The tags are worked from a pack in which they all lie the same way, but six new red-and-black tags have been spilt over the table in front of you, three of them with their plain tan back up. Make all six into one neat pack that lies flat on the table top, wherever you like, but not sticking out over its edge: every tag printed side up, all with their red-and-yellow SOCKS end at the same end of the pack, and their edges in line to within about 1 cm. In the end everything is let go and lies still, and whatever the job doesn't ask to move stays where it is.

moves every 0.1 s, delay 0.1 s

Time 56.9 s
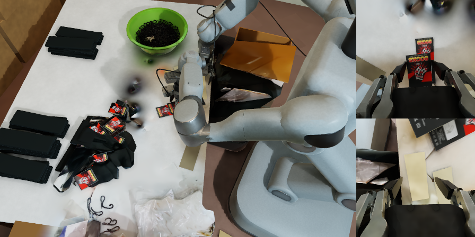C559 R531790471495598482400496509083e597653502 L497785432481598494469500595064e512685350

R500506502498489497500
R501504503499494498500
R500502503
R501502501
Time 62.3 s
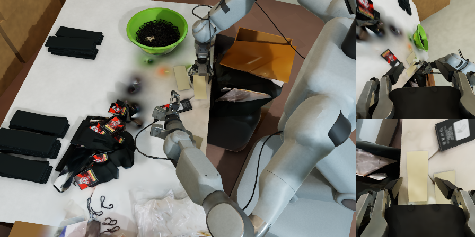C559 R531792471500598480400500498083e594655500 L495742416494538592528412539082e537676273

L504492489516505505500
L503493490516504505500
L503494492516503505500
L504495493516503505500
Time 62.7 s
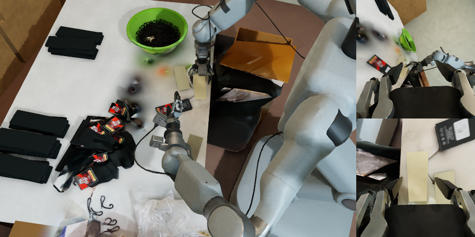C559 R531792471500598480400500498083e594655500 L498735412499511599539408510082e538679273

L503495494516503505500
L502496496516502505500
L501496499516502506500e503533516
L501499501514502505500e504533517
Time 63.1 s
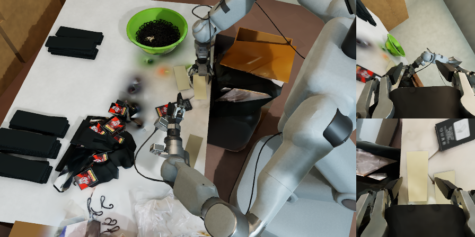C559 R531792471500598480400500498083e594655500 L500732411504489599545412488082e538687277

L497499502512500503500
L496502501506499502500
L497503500
L498501499
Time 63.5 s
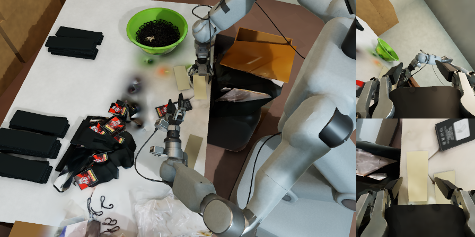C559 R531792471500598480400500498083e594656500 L500731412506475597549416476082e539696282

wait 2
R501502499
R501505499
R501505499
R501506499
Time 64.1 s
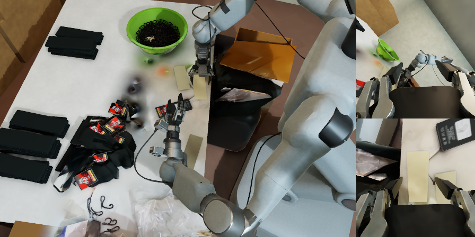C559 R531793471500598480400500498083e593656499 L500731412506475597549416476082e539696282

R500507499
R500505500
R500505500
R500506500500499500500
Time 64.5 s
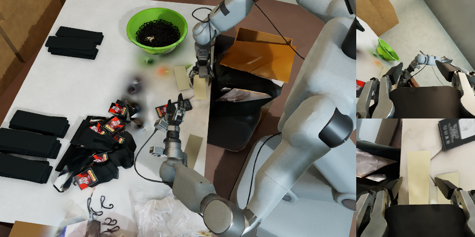C559 R531795471500598480400500498083e593658499 L500731412506475597549416476082e539696282

R500505499
R500505500
R500507500
R500506500
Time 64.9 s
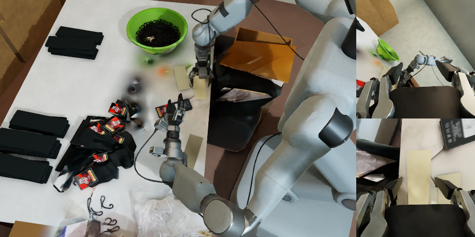C559 R532797471501598480400500497083e592659498 L500731412506475597549416476082e539696282

R500505500
R499506500
R500505500
R500504500
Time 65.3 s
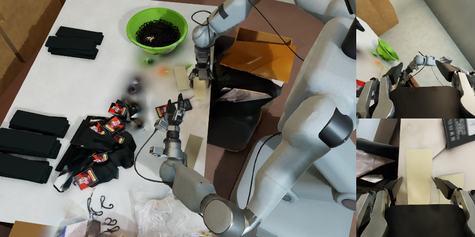C559 R532799470501598480400500497083e592660498 L500731412506475597549416476082e539696282

R499504501
R499504500
R500504500
R499504500
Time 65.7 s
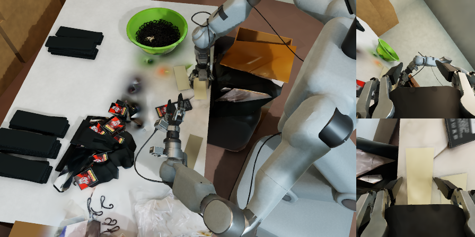C559 R532801471501598480400500497083e591661498 L500731412506475597549416476082e539696282

R500505500
R500500500
R500500500
hold
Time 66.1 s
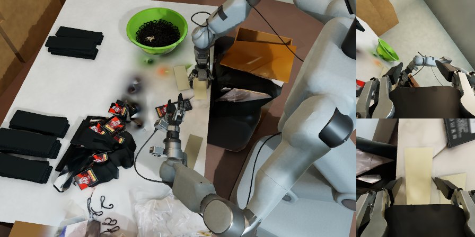C559 R531801471501598480400500497083e591662497 L500731412506475597549416476082e539696282

hold
R500500500500500500488
R500499500500500500488
R501500500500500500478
R501501500500500500483
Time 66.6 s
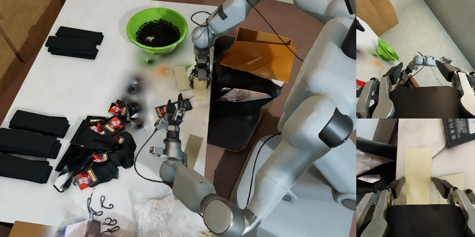C559 R531800471501598480400500496072e591661497 L500731412506475597549416476082e539696282

R501498500500500500489
R502495501500500500495
R501475501500500500495
R499455501500500500495
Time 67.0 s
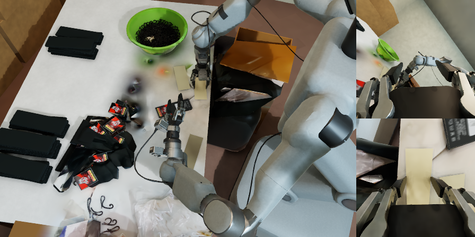C559 R532798470501598480400501496063e592660498 L500731412506475597549416476082e539696282

R495465500500500501505
R496486498
R501499498
hold
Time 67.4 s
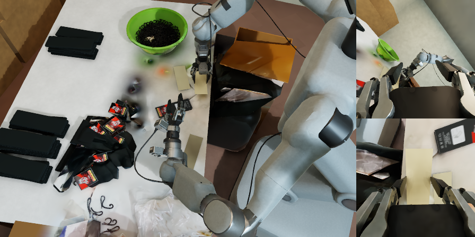C559 R531789471501598480400500496063e594653500 L500731412506475597549416476082e539696282

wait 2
R499490498497504500500
R497480495494507500500
R492471490492509501500
R489467484490510501500
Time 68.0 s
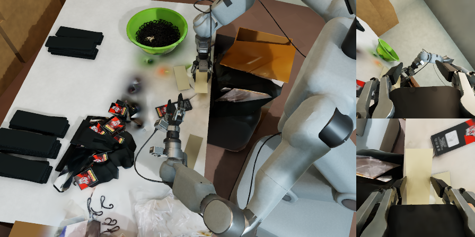C559 R531784469500597474400501503063e597652502 L500731412506475597549416476082e539696282

R489468481489511500500
R488470481489511499500
R489473480489510499500
R488474481489510499500
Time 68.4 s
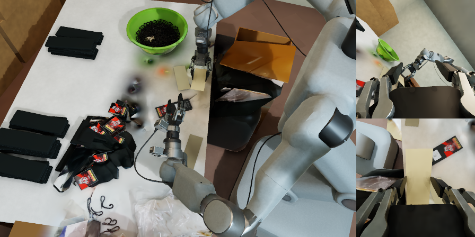C559 R527771461496591460402504519063e602650505 L500731412506475597549416476082e539696282

R489475481489510498500
R488476481489510497500e508509504
R489479481489510497500e507511504
R489480481488510497500
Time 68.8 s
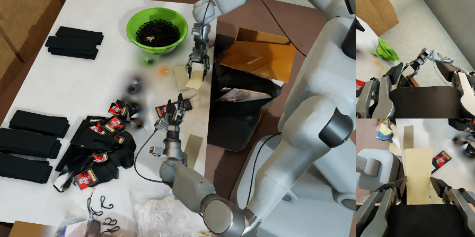C559 R523761453492584447406511532063e605651506 L500731412506475597549416476082e539696282

R491481481488509496500
R490481483488509496500
R491483483488509496500
R491484484489509495500
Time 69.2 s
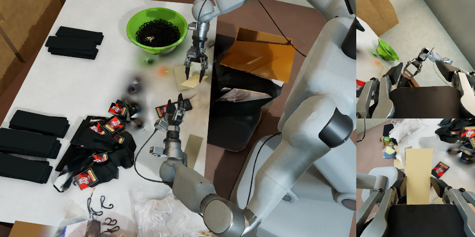C559 R518752444488573432413524542063e606655507 L500731412506475597549416476082e539696282

R492485484488508495500
R492485484488508495500
R493487485488508494500
R492487485488507494500
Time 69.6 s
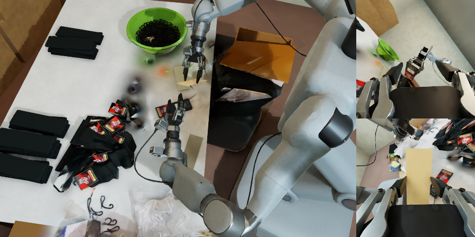C559 R516746438485563424420537546063e607658507 L500731412506475597549416476082e539696282

R492488486488507494500e501518499
R493489486487507494500e502519499
R493489486486507493500
R494491488488506493500
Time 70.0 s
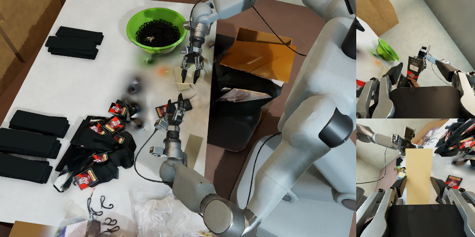C559 R512740432481547414430555546063e607664506 L500731412506475597549416476082e539696282

R494491487488505493500
R495492488487505493500
R495494489487505492500
R495495489487504492500
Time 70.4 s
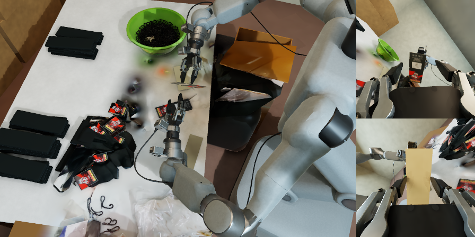C559 R510736428479535409438568540063e606669505 L500731412506475597549416476082e539696282

R496496490489503494500
R497498493491502495500
R497498494492502495500
R497499496495502497500
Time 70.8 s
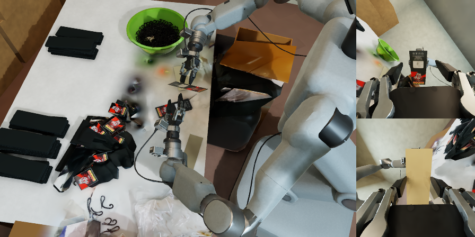C559 R509734424478523405446578531063e605674503 L500731412506475597549416476082e539696282

R498500496494501496500
R498499495492502495500
R498502496495501497500
R500503499e497499499
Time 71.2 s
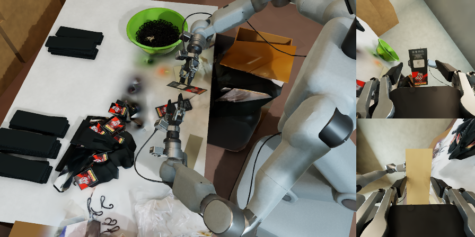C559 R508733422477515404452584525063e604677502 L500731412506475597549416476082e539696282

hold
hold
hold
hold
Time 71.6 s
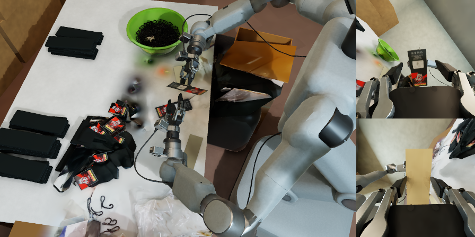C559 R508734422477515404452584524063e603677501 L500731412506475597549416476082e539696282

L501499509502497498500
L501497517503494497500
L505497516503496497500
L504496512503497497500
L502497511503496497500
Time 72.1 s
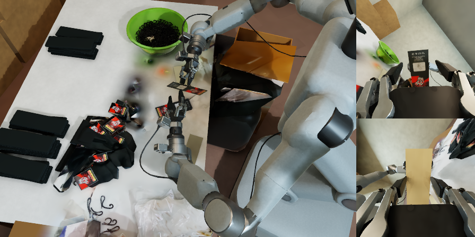C559 R508734422477515404452584524063e603677501 L500731417499473596548416477082e540699283

L504496512503497498500
L503497510502498498500
L501497507502498499500
L501498507502498499500
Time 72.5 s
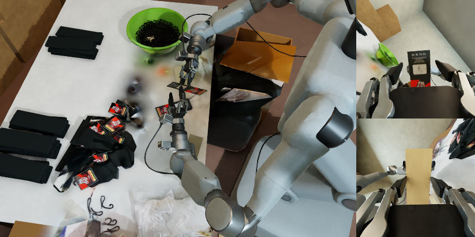C559 R508734422477515404452584524063e603677501 L500730421494470595547415476082e541701285

L501498507501498498500
L502497507501498498500
L502496506502498499500
L502498504
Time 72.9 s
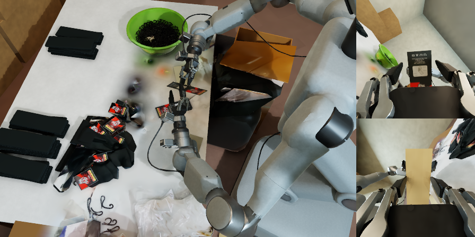C559 R508734422477515404452584524063e603677501 L500729423490469594547415476082e542703286

hold
L500499500500500500476
L500499500500500500476
L500499500500500500482
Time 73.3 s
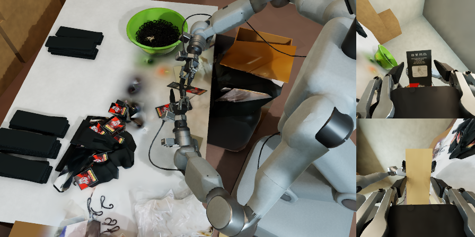C559 R508734422477515404452584524063e603677501 L501729424490468594546415476069e542704286

L500500500500500500495
hold
hold
L500500500500500500506
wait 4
R500499499500500500521
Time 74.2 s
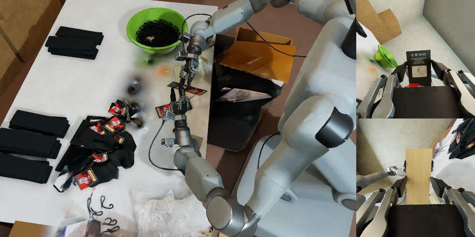C559 R508734422477515404452584524062e603677501 L501729424490468594546415476062e542704286

R500499500500500500521
R500499506500500500516
R500498513501501500505
R501496525 L500504496496499503500
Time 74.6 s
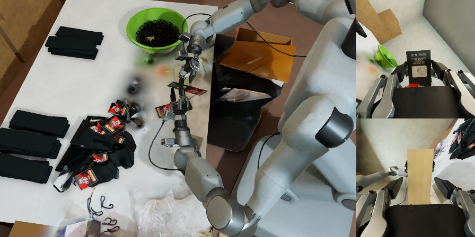C559 R508733423477514404452584524082e603677501 L501729424490468594546415476062e542703286

R502493534 L500508491493499507500
R500497524 L501505493495500505500
R500504521505500502500 L501511497493500507500
R504509522509498505500 L502517498489499512500
